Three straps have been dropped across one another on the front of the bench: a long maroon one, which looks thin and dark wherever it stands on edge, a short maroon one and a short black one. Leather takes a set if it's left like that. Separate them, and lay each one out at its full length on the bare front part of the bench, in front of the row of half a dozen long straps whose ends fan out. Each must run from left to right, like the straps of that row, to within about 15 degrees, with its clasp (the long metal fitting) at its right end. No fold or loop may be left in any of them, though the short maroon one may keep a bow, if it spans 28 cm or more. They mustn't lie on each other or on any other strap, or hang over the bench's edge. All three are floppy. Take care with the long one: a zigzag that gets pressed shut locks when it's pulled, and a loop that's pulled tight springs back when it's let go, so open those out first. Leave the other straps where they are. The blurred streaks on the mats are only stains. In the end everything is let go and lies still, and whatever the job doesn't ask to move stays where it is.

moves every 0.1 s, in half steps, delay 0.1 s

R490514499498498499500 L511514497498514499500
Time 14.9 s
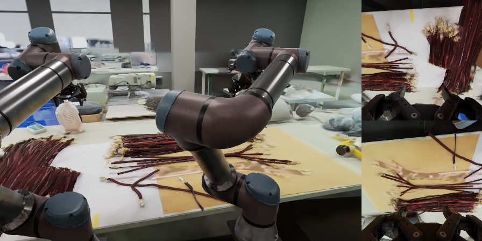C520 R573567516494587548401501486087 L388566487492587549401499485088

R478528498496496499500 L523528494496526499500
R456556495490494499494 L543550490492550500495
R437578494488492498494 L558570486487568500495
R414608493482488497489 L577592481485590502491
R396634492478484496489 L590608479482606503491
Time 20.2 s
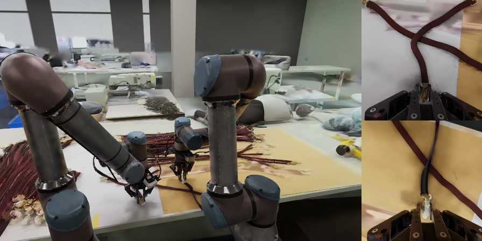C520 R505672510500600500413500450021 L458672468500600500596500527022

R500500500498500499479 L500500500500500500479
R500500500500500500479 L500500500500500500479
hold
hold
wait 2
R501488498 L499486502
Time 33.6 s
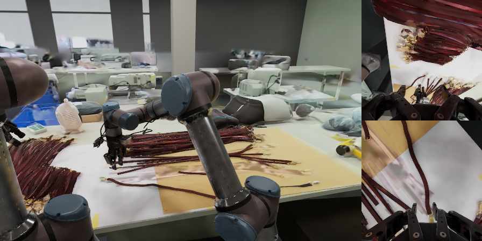C520 R422653508500600500454500411041 L341600472558577526459500591087

R462510495498490499500 L488500497
R480508496498494499500 L494500498
R490508497
R495508496
R497508497
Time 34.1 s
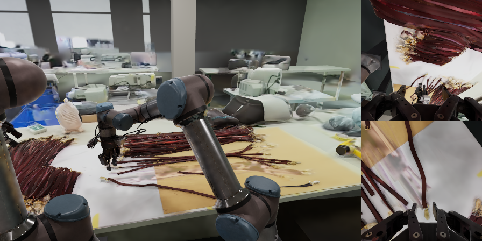C520 R416653507500600500459500409041 L339600471558577527459500591087

R497506497
R499504498
hold
hold
hold
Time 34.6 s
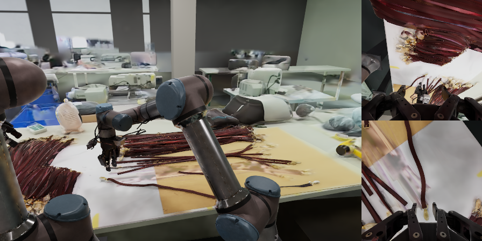C520 R416654507500600499459499409041 L339600471558577527459500591087

hold
R499514502500498500500
R497528503500494500500
R491558508502490501500
R489586509500484500500
R489594509500484500500
R489596507500486500500
R492580506500490500500
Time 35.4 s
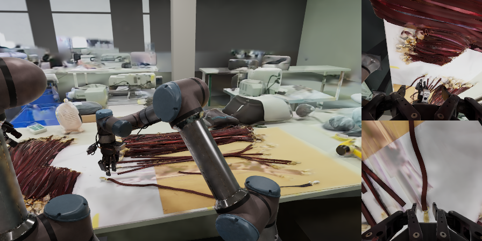C520 R415663508500600499464499407041 L339600471558577527459500591087

R495566503
R498544501
R499528502
R500514500
R500508500
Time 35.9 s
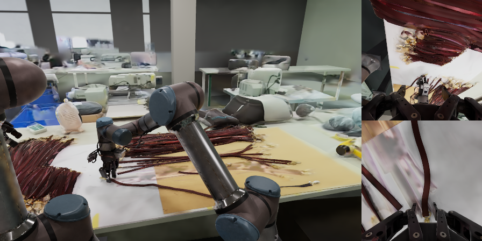C520 R414672508500600499468499405041 L339600471558577527459500591087

R502504501500500500460
R502500501500500500460
R502498501500500500460
hold
R500496500500500500471
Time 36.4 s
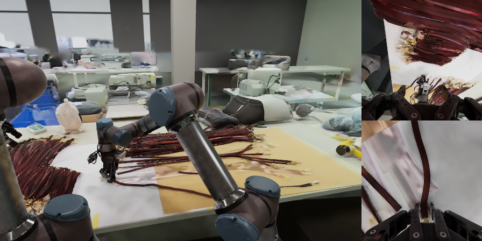C520 R414673508500600499468499405022 L339600471558577527459500591087

R500496500500500500478
R500496500500500500478
R500496500500500500478
hold
R499496502
R499496502
R498496501
R498496501
hold
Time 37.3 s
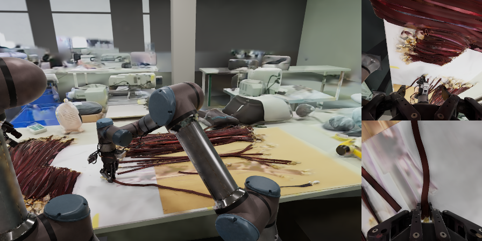C520 R414673508500600499468499405022 L339600471558577527459500591087

hold
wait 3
R501488498503502503490
R501472498504502507490
R502434494508504517490
R503402490509504526490
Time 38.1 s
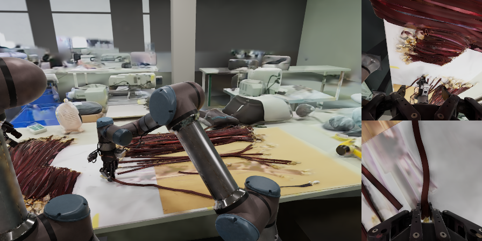C520 R414671508498600500468500405022 L339600471558577527459500591087

R504360487513504535490
R506328485515506542490
R505306483517506547490
R505294483518508551490
R503288482520508552490
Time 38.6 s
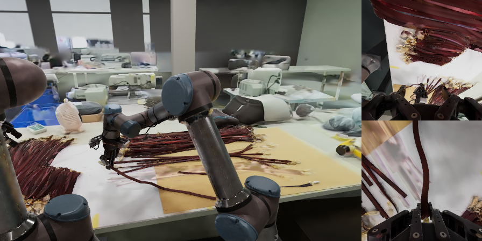C520 R414646507478597509465500406021 L339600471558577527459500591087

R501286482520510552490
R495284482519510549490
R492284483519512547490
R486284483518514543490
R482284484519514541490
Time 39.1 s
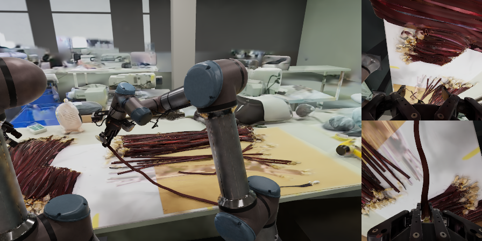C520 R413617504456588519460500408021 L339600471558577527459500591087

R475284484518516539490
R472282483518518537490
R467280484518518537490
R465282485519520535490
R465282485519520533490
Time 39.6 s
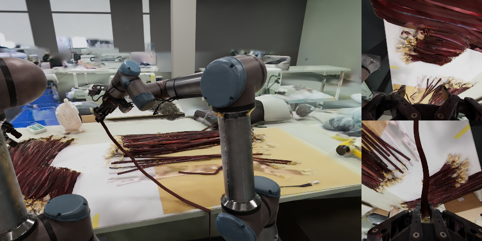C520 R409584502442575532452500412021 L339600471558577527459500591087

R463282485519520533490
R462282487520520531490
R464282487520522531490
R464280494522524532490
R467280499522526532490
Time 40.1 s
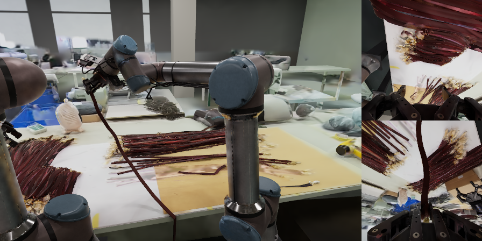C520 R404551501434560546443500418021 L339600471558577527459500591087

R470282510522530530490
R470290522523534528490
R477296541524542526490
R483300556524548524490
R490316570525552522490
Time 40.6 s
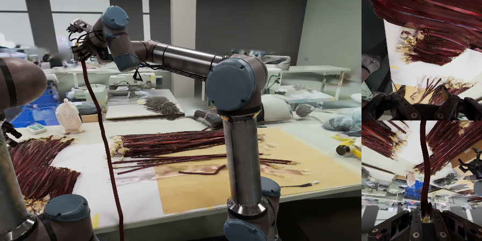C520 R400516503435542563430500428021 L339600471558577527459500591087

R495332580523554519490
R498362577521550515490
R500384571517546511490
R500416556512536508490
R500442544509526505490
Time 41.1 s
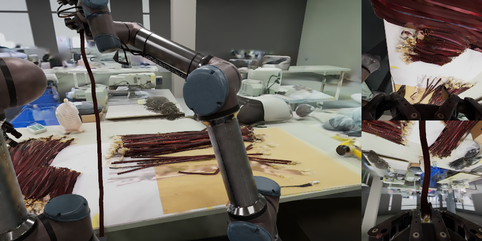C520 R399489515453527584413500451021 L339600471558577527459500591087

R498468529506516502490
R497486518502510501490
R495498511
R494506507
R492510506
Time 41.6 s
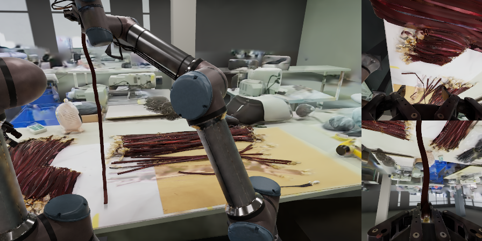C520 R400484518458524588410499457021 L339600471558577527459500591087

R493510504
R493510504
R495508503
R498506501
hold
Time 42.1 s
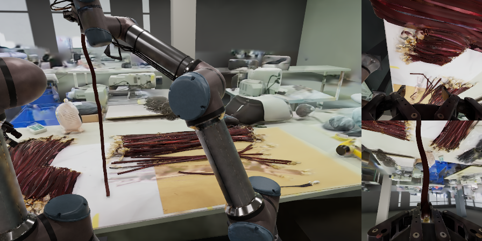C520 R399485518459525588409500458021 L339600471558577527459500591087

hold
hold
hold
hold
R502496499
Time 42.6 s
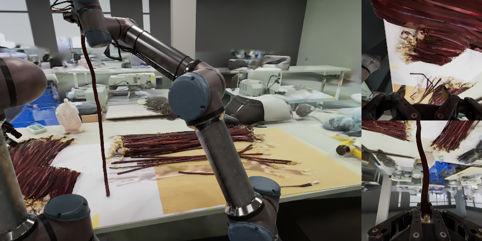C520 R399485518459525588409500458021 L339600471558577527459500591087

R502494499
R502494499
R502494499
R502494499
R502494499
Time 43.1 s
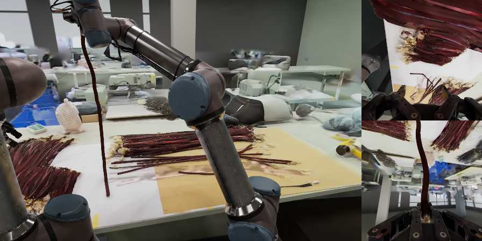C520 R399486518459525588409500458021 L339600471558577527459500591087

R502496499
hold
hold
hold
hold
